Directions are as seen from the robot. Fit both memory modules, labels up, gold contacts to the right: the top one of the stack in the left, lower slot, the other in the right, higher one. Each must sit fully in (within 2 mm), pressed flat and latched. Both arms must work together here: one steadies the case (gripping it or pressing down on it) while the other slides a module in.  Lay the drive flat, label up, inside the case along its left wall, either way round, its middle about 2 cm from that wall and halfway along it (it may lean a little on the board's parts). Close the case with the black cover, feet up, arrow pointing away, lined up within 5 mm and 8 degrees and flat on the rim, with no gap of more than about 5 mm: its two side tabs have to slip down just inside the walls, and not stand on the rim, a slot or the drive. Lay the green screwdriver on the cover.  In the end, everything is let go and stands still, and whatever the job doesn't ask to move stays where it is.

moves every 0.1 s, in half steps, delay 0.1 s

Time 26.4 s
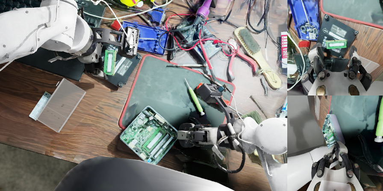C579 R516741273418556507557581513000e586692194 L472745322532595495489499401080e395646286

R503512495 L501518496
R503514495 L499512496
R503514495 L499508496
R505512494 L501504498
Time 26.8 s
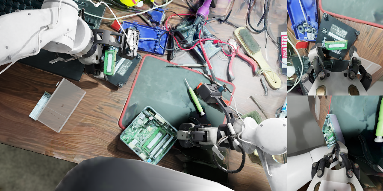C579 R516741273417556507556581514000e586692194 L472747322532595495489499401080e395647286

R505512494 L501504498
R503512495 L501502496
R503510495 L501502496
R503510495
R503510495
R503510495
R503508495
R503508495 L499502498
R503510495 L499504498502502499500
R503510495 L499502498502502499468
R503510495 L499500498499500498468
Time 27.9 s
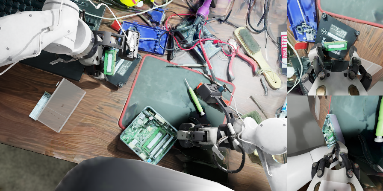C579 R516741273418556507557581513000e586692194 L472747322532594495488499401076e396647286

R503512495 L496500501500498500477
R503512495 L495500504500498500484
R503514495 L496500501500500500483
R503514495 L496500501500500500484
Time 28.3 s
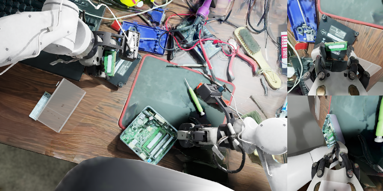C579 R515741273417556507556581514000e586692194 L473747321533594495488499401065e395647286

R505514494
R505512494
R503510495
R503510495
R503510495
R503510495
R503510495
R503510495
R503502495 L500490500
R503496495 L500482500
R505498494 L504476499
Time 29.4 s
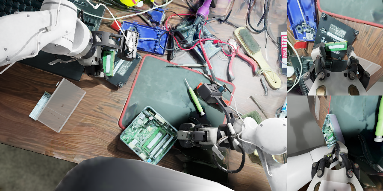C579 R516741273418557507557581513000e586692194 L472746321533594495488499401065e395647285

R503500497 L506478498
R503500497e516486504 L507480496
R503500497e518484505 L505482496
R506502498 L506482498
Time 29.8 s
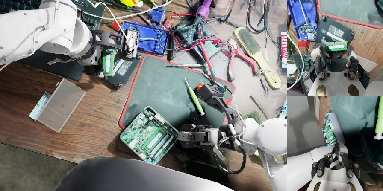C579 R516740272418557507557581512000e588691194 L472743320533594495488499401065e393645285

L506482498
R502500499 L506484498
L504490501
L502494501
